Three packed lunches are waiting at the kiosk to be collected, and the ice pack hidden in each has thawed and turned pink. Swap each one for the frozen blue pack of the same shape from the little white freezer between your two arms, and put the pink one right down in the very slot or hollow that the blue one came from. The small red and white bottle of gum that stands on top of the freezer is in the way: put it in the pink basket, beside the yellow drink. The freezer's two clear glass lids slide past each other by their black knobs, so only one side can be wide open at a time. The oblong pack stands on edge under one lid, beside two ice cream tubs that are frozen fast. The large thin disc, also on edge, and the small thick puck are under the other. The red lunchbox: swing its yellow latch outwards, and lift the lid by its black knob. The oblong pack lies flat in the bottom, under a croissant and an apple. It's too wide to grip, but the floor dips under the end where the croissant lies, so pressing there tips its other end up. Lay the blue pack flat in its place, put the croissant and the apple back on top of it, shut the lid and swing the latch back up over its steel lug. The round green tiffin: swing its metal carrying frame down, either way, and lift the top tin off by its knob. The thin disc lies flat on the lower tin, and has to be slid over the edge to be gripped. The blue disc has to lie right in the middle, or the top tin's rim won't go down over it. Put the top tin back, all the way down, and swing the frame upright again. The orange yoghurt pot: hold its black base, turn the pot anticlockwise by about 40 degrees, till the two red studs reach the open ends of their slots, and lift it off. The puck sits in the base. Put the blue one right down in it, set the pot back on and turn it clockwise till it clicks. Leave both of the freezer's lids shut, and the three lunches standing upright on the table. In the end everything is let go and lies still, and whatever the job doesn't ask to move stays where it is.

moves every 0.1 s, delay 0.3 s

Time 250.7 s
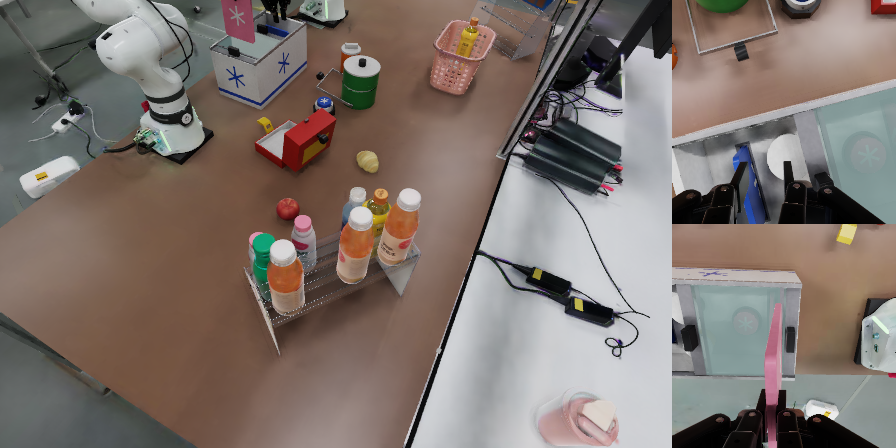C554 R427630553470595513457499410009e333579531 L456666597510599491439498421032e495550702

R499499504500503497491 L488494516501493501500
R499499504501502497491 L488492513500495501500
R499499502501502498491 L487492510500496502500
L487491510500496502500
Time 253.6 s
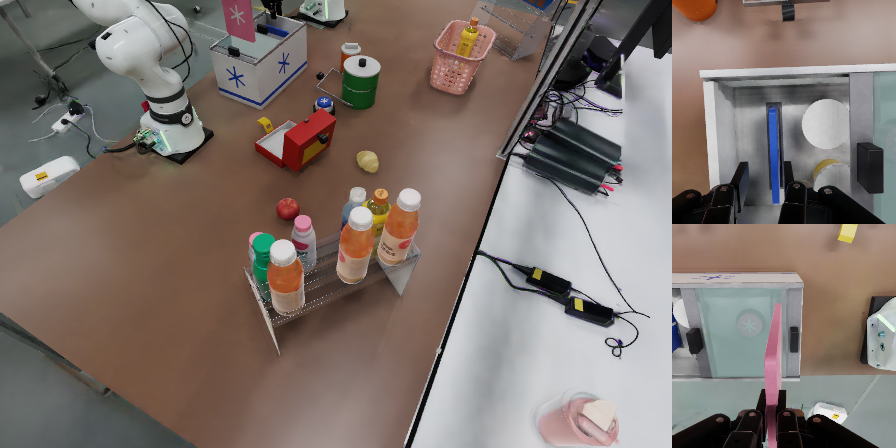C554 R427630554473595515454501411009e331582533 L451669609509599496454501411032e493549708

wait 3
L499508498
L497517497
L497526497
L498530497
L498531498
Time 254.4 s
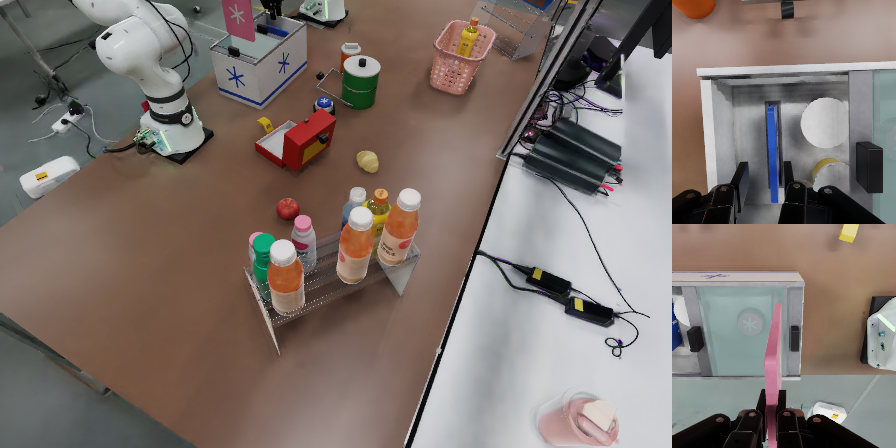C554 R427629554473595515454501411009e331582533 L451669609509600497453501412032e493549706

L499527499498498499500
L500522500498497499500
L501517500497497499500
L501514500497498499500
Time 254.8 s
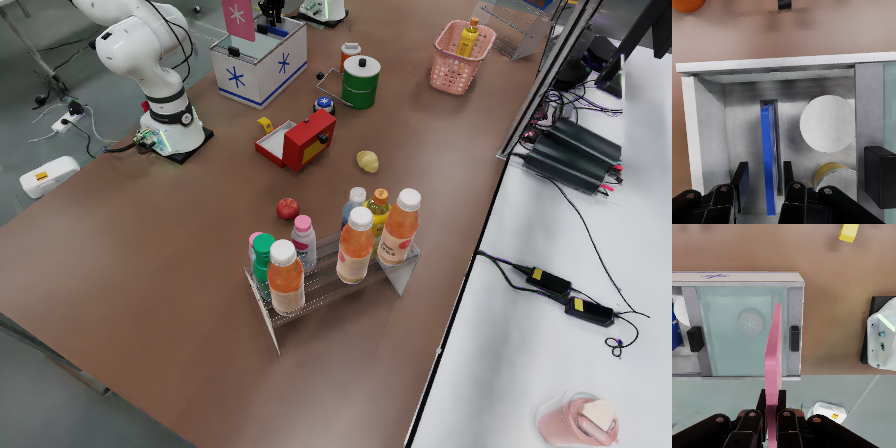C554 R427629554473595515454501411009e331582533 L450676608508600498452502412032e494550701

L502513500497498499500
L502513500497498499500
L502512500497498499500
L502510500497498499500
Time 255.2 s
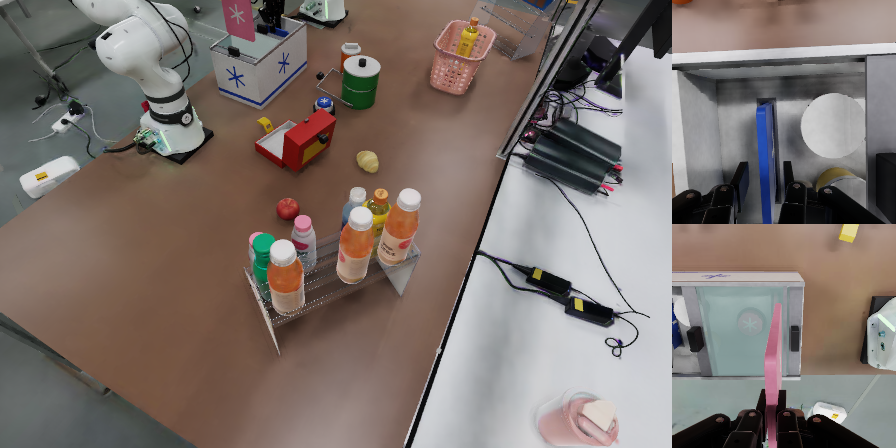C554 R427629554473595515454501411009e331582533 L450681608508600498453502412032e495551697

L502507500497498499500
L502505500497498499500
L502504500497498499500
L502503500497498499500
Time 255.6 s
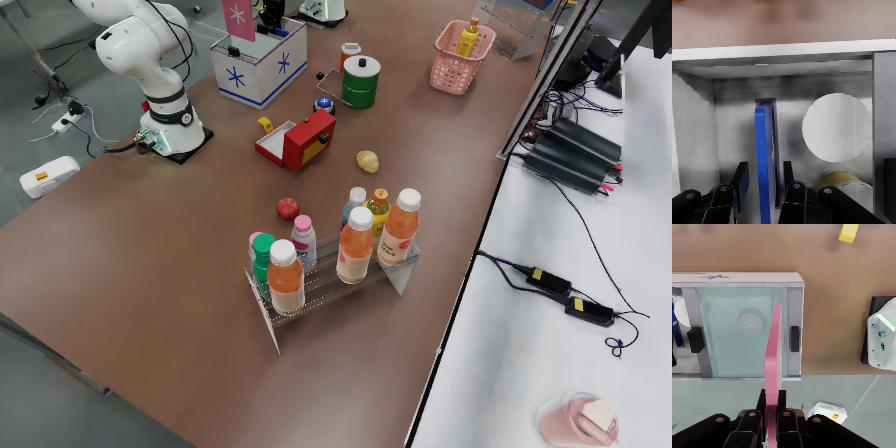C554 R427629554473595515454501411009e331582533 L450683608508600498453502412032e496552696

L502503501
L501502501
hold
hold
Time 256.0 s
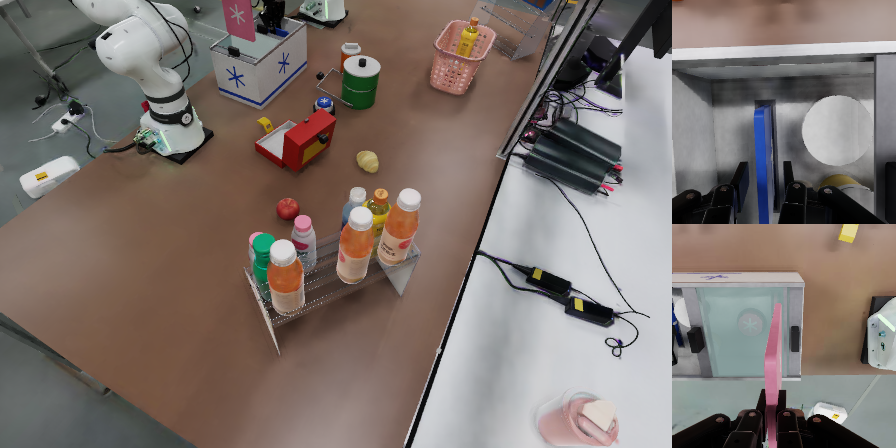C554 R427629554473595515454501411009e331582533 L450684608509600497454501411032e496552695

hold
hold
hold
hold
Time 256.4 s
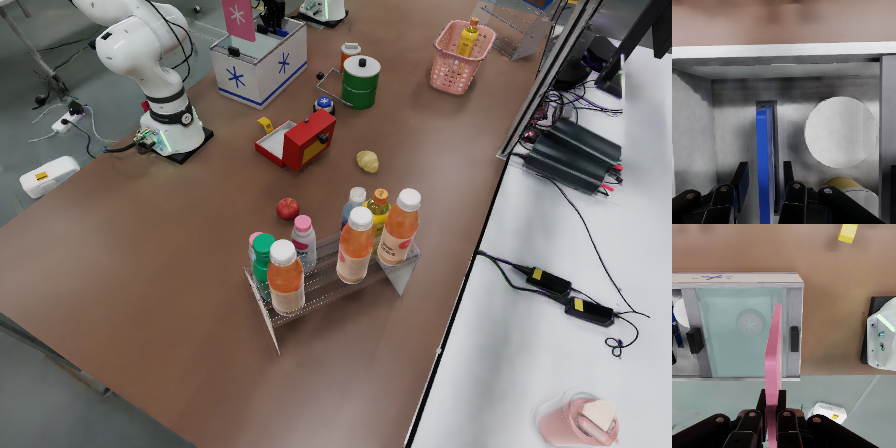C554 R427630554473595514454500411009e331582533 L450684608509600496454500411032e496552695

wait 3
L500498500500500499468
L500498500500500499468
L500498500500500500470
L500498501500500500487
L500498500500500500492
L500498500500500500492
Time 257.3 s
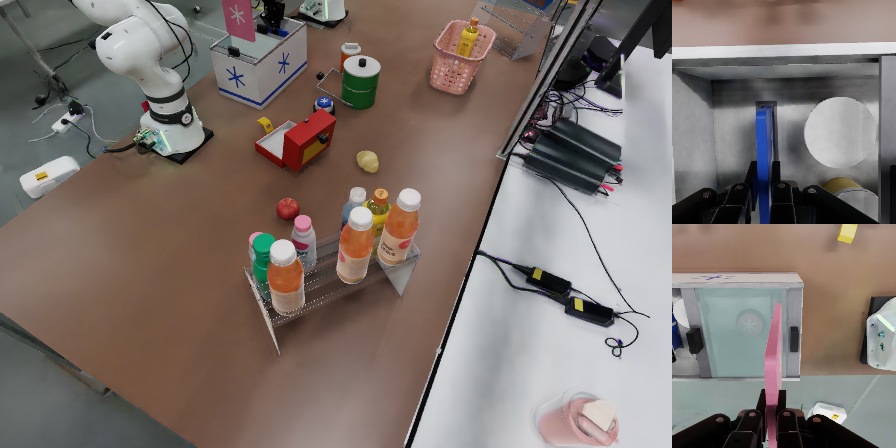C554 R427630554473595514454500411009e331582533 L450684608509599496454500411011e496552695

L501499500500500500492
L501499500
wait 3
L501488500
L501477500
L501468501
L501461501
L501459501
L501460500
